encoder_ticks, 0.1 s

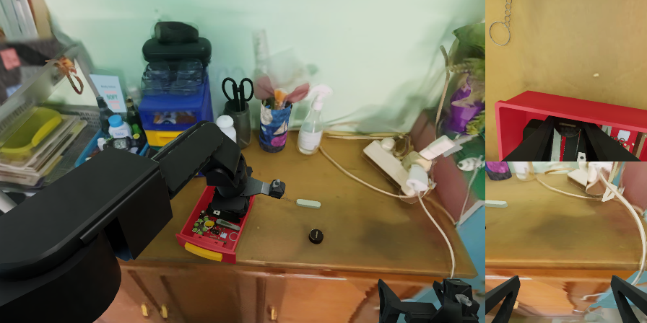R joints 3 5 -2 -113 -6 -1 43, 437 -240 14, 92 -2 -39, -2 -100 0, 99. L joints 81 -8 -91 33 39 -69 -32, 600 77 24, 8 -18 -98, -98 19 -12, 29. Camera 240 63 550, 69 2 -72, 2 -100 -1
2080,2110,2020,765,1982,2036,2536,99,2966,1954,1013,2418,2487,1260,1684,29

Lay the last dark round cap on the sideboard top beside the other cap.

2080,2110,2020,765,1982,2036,2536,99,2997,1939,1022,2435,2561,1236,1613,0
